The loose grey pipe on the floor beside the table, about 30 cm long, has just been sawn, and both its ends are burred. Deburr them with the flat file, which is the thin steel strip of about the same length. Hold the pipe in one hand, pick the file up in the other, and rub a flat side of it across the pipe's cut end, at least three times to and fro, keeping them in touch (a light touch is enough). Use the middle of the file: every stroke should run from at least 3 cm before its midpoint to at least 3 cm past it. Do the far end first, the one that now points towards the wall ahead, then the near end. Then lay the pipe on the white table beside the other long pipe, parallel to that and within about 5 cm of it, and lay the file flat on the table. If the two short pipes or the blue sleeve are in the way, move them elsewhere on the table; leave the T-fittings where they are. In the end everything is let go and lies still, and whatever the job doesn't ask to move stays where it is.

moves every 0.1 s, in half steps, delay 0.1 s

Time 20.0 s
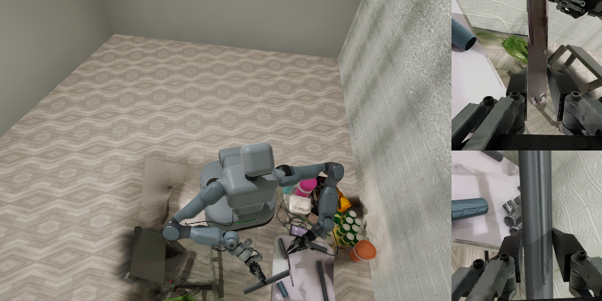C552 R561873304564533430472425439028e424833369 L600881345417526451446444563019e675810454

L472396393498502499490
L485416422498502496490e488562476
L500442456498502496490e494532481
L506476482
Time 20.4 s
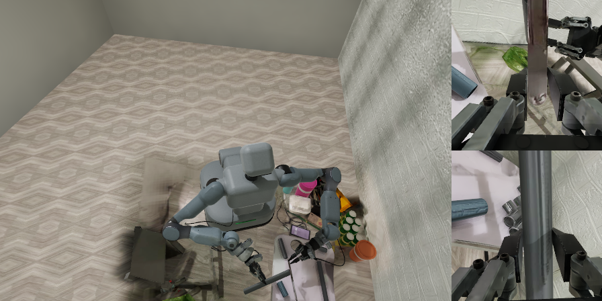C552 R561873304564533430472425439028e424833369 L596865329416528453446444563019e674820451

L504492491
hold
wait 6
R500500500504502495490 L516488505
R500500500509504492490 L532476511
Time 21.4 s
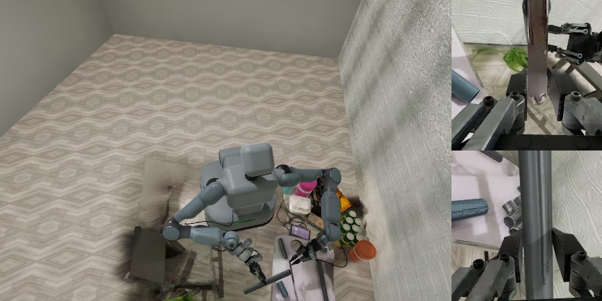C552 R562873304564532430472426439028e424834369 L597863327416528453446444563019e674820450

R499502502522512477490 L533476509490504493490
R499500502534518463490 L521480508481508486490
R499502502551526444490 L508486506476508482490
R498500499563532432490 L499488504473510480490
